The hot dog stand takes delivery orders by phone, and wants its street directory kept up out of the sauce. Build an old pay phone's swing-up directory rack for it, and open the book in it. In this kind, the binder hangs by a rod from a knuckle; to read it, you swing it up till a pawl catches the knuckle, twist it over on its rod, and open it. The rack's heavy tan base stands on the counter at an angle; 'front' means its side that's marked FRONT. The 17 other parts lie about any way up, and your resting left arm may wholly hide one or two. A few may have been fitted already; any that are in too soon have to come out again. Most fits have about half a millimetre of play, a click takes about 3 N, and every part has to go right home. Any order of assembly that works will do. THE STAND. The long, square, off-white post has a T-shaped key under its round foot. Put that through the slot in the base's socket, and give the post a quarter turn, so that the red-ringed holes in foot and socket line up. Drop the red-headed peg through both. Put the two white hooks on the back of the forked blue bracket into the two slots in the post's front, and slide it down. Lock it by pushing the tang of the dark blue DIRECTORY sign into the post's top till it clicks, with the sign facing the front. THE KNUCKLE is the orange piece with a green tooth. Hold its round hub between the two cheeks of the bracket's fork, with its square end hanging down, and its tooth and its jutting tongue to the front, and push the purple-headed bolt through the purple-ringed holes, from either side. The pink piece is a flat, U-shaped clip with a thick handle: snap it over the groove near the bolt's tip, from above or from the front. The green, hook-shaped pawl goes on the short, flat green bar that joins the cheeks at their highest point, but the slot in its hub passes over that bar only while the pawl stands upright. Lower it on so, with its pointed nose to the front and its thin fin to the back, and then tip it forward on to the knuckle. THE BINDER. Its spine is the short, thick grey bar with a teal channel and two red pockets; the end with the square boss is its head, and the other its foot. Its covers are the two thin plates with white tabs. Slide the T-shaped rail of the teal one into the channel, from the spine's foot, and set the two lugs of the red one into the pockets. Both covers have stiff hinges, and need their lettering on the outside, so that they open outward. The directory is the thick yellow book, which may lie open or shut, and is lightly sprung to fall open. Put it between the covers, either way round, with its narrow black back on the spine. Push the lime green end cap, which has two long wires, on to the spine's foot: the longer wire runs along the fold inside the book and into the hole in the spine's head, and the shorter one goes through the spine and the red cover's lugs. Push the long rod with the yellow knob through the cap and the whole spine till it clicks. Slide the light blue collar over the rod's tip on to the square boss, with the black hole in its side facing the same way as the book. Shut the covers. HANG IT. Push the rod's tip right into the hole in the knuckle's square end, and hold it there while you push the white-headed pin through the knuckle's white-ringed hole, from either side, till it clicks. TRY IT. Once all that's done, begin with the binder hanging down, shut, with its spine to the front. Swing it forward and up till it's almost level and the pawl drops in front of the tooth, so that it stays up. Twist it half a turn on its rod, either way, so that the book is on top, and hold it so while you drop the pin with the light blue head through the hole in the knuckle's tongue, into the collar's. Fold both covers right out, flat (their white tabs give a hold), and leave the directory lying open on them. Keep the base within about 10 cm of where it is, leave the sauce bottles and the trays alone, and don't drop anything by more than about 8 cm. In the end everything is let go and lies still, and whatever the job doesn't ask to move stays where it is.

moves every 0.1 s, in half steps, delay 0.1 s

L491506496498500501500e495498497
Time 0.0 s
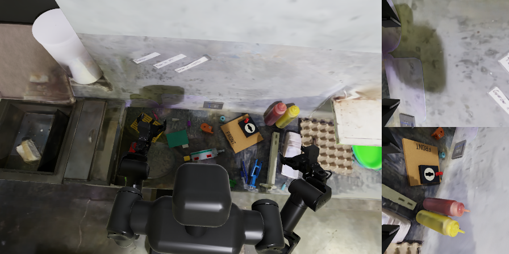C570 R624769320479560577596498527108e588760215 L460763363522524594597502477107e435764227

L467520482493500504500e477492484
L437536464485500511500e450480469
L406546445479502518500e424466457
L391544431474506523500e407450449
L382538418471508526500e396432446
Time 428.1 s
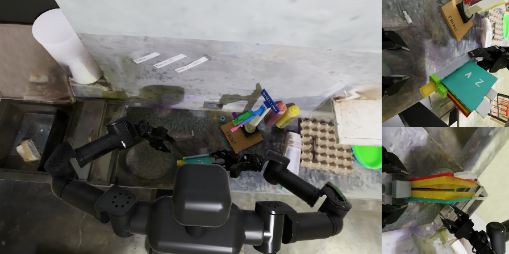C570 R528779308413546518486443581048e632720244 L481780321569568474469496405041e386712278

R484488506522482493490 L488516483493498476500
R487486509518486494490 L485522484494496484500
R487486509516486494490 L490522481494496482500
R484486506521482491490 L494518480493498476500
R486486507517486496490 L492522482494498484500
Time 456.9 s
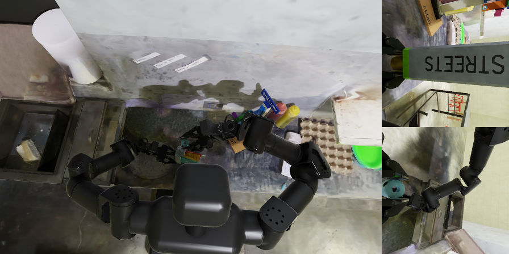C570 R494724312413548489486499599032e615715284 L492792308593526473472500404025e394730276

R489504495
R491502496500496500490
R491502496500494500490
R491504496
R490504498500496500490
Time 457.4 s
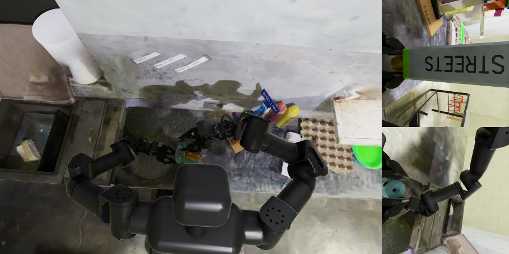C570 R491725310414548485482499598032e613716285 L492792308593526473472500404025e394730276

R491504496500496500490
R491502496500496500490
R493502496500494500490
R492502498
R490504498500496500490
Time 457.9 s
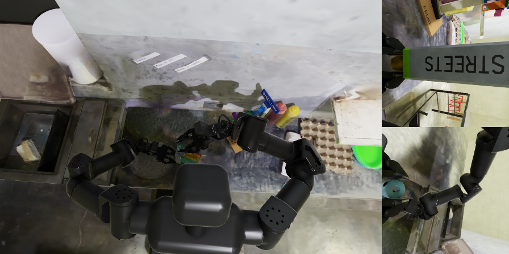C570 R489725309415548481478499598032e611717287 L492792308593526473472500404025e394730276

R491504496502496500490
R493504496502496500490
R496502499
hold
hold
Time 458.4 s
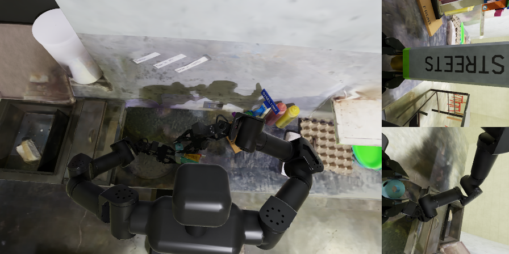C570 R488726308415549480476499597032e610717287 L492792308593526473472500404025e394730276

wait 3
R500510500
R500520498500502502490
R500526498
R503524497
R500520498
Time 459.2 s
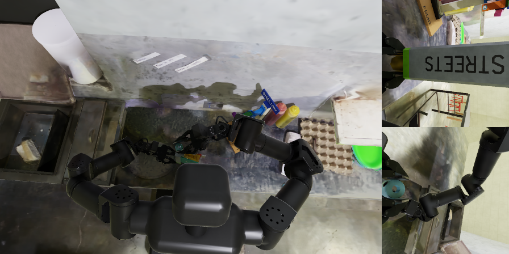C570 R488730309414548480477498597032e610719286 L492792308593526473472500404025e394730276

R500518498
R500516498
R502516499
R502514500
R500514500
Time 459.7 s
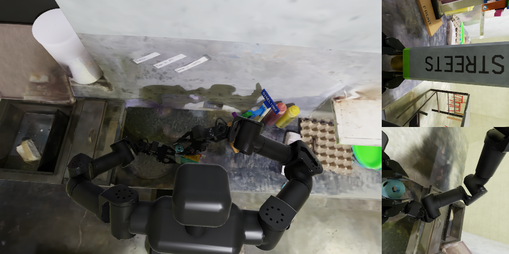C570 R488733308414548480476498597032e611720285 L492792308593526473472500404025e394730276

R500512500
R500512498
R502514500
R502512500
R502512500
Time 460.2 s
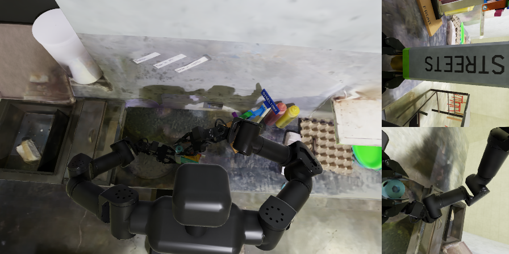C570 R488736308414548480476498597032e611721284 L492792308593526473472500404025e394730276

R500512500
R500512500
R500512498
R502512500
R502512500
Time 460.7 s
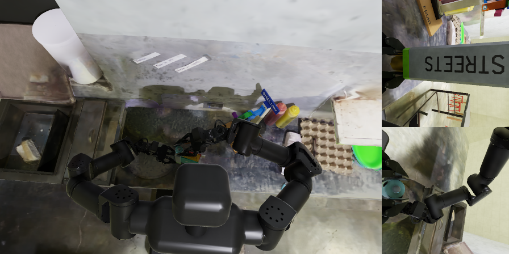C570 R488738308414548480476498597032e611722284 L492792308593526473472500404025e394730276

R502508500
R500504498
hold
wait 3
R500506500
R500508500
